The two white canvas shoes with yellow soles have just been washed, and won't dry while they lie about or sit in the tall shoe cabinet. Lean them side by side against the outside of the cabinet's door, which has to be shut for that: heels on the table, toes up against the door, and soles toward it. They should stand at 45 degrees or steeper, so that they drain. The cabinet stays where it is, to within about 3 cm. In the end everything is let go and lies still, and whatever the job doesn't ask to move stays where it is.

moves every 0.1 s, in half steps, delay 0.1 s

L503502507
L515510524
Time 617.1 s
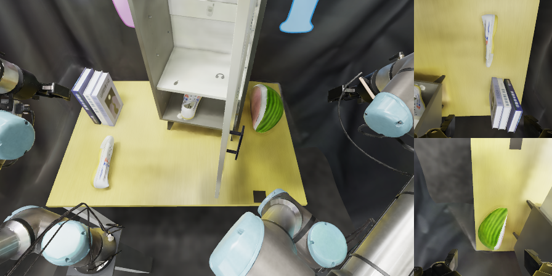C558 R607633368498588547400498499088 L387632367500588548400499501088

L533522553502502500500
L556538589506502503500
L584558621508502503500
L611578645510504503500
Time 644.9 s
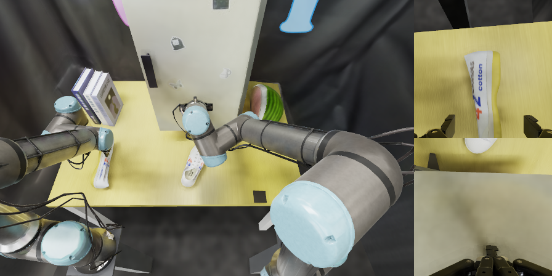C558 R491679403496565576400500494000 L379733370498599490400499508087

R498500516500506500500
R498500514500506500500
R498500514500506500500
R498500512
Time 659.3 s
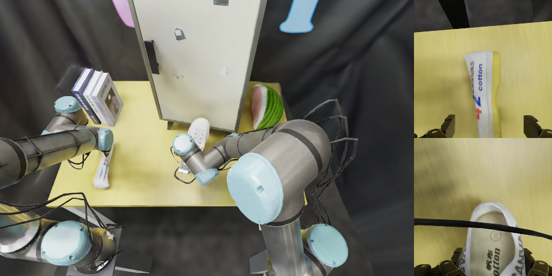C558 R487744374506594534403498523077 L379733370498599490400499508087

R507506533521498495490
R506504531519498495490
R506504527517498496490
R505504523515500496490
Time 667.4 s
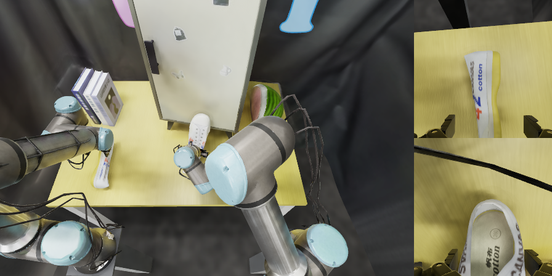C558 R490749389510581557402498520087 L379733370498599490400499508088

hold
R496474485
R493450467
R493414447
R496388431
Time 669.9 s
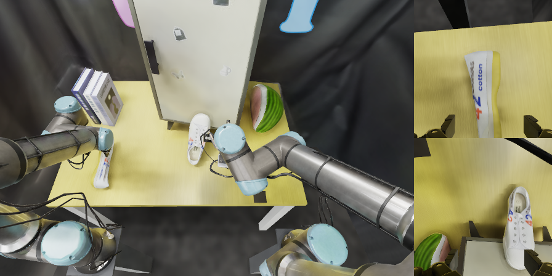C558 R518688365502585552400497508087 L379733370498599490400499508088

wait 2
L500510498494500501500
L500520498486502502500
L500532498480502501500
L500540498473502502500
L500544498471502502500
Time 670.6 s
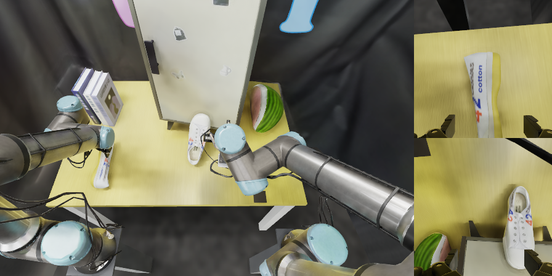C558 R519688365502585552400497508087 L379735370498599485400499509088

L500544498471500502500
L501546496475500503500
L499546492482500501500
L499548490484500502500
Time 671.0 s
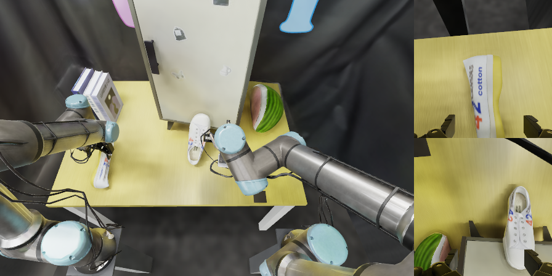C558 R519688365502585552400497508087 L379740370497597474400499509088

L499544490488500500500
L499544490492500501500
L498544488
L498546488
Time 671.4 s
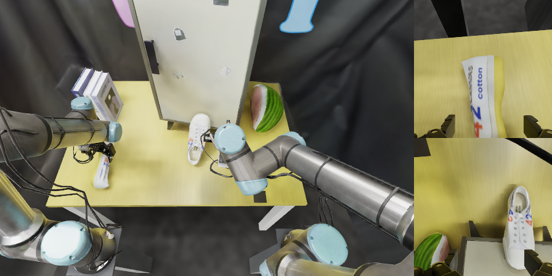C558 R518688365502585552400497508087 L379746369496595469400499509088

L498544486
L498534488
L499524492
L499514494498500500460
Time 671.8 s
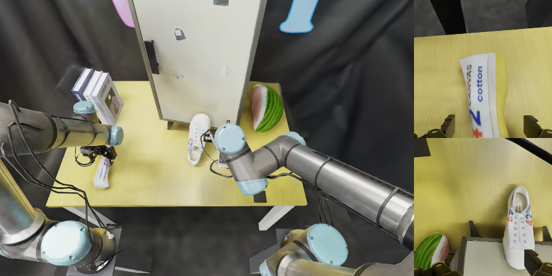C558 R518688365502585552400497508087 L379751367496595469400499509088

L499508496498500500460
L498504498498500500460
hold
L500500500500500500460
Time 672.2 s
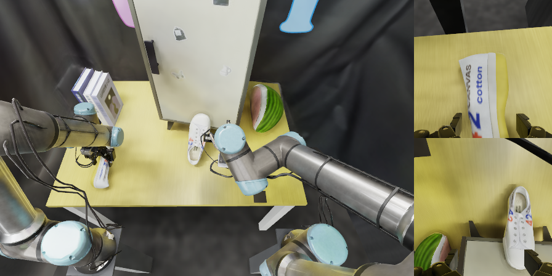C558 R518688365502585552400497508087 L378752367496595468400499509065

L500500500500500500460
L500500500500500500460
L500500500500500500460
L500500500500500500460
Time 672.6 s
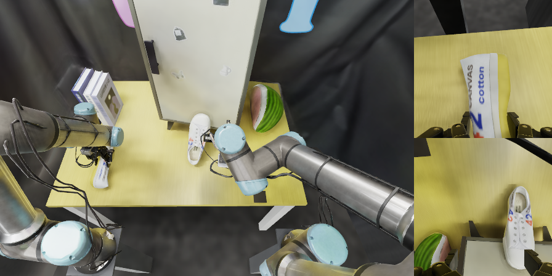C558 R518688365502585552400497508087 L379752367496595468400499509051

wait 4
L499486496
L497474490
L492444469
L489416450
L486394429
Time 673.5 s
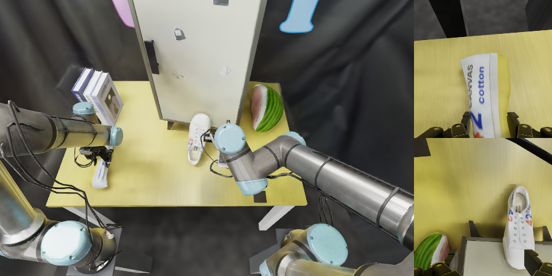C558 R518688365502585552400497508087 L378749365497594467400500509051

L482378413
L482370402
L480366396
L483396419
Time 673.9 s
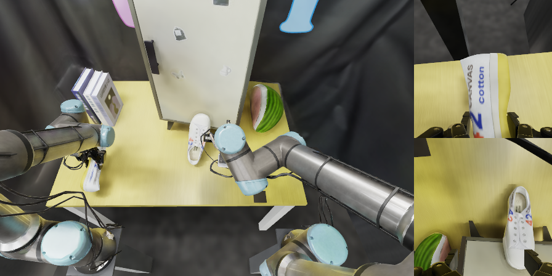C558 R518688365502585552400497508087 L376735356497594467400500509051

L488430444
L493460467
L496480483
L497490492
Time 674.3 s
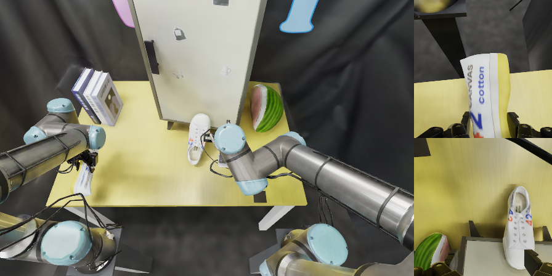C558 R518688365502585552400497508087 L375725348497595467400500509051

L499494496
hold
hold
hold
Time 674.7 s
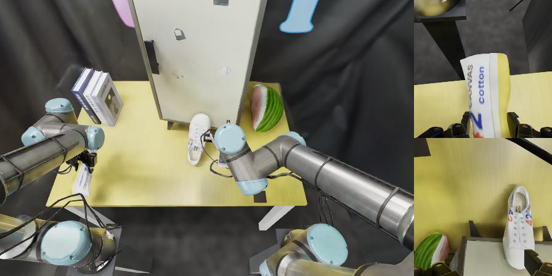C558 R518688365502585552400497508087 L375724347497595468400499509051

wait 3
L507504505500502498490
L526510514501506490490
L554518530499514476490
L588526547501522462490
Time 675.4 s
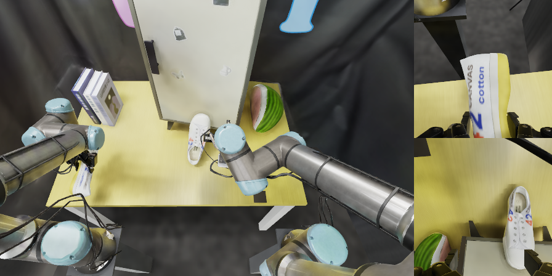C558 R518688365502585552400497508087 L376725347497595468401501510051

L624532568502532444490
L656538585506540430490
L684540599510548417490
L707538610515552405490
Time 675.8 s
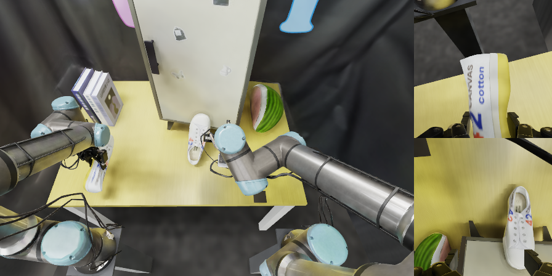C558 R518688365502585552400497508087 L389729355513594468405521522051

L722536618523556398490
L729530621529558393490
L730522619538556390490
L724514617544552389490
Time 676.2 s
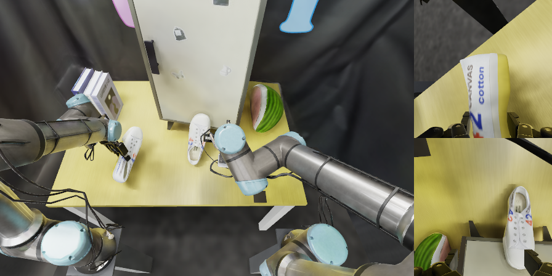C558 R518688365502585552400497508087 L415733368543584468428554544051

L709508608548548390490
L690502598549542394490
L668496586551536400490
L641494575549528410490
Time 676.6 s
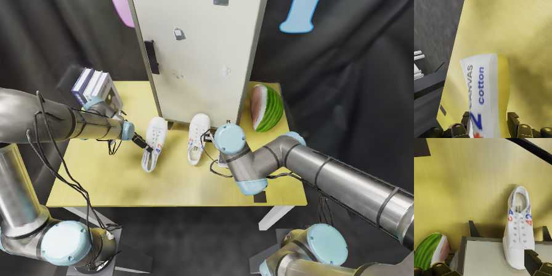C558 R518688365502585552400497508087 L440735381572563470469567567051

L615492561543520423490
L588492547537514439490
L562494533527510455490
L539496522518506470490
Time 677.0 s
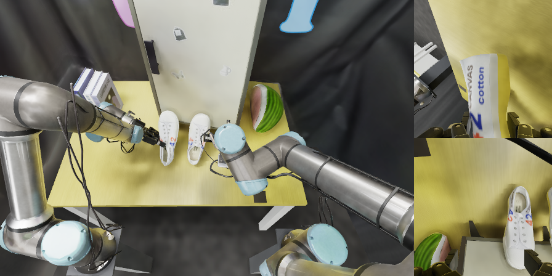C558 R518688365502585552400497508087 L455734389586542472498559581051

L522498513510504483490
L511498508505502491490
L505498505
L504498503
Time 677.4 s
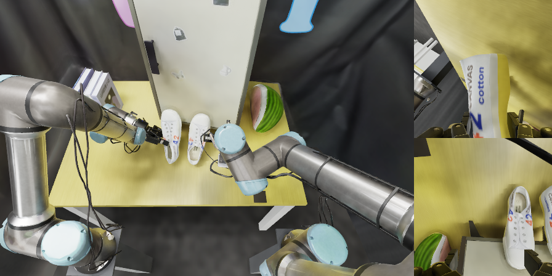C558 R518688365502585552400497508087 L459734391589535472505554584051

hold
hold
hold
hold
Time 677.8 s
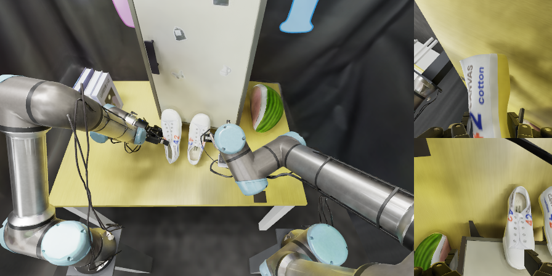C558 R518688365502585552400497508087 L459734391590534472505554584051

hold
L500502500
L502504502
L501504504
L501504506
L501504506
L501504504
L501504504
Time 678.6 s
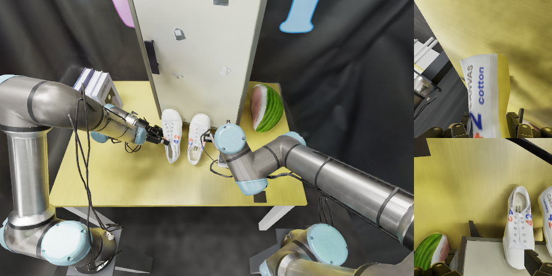C558 R518688365502585552400497508087 L459734392590534472505554584051

L501504504
L503504507
L503504507
L503506507
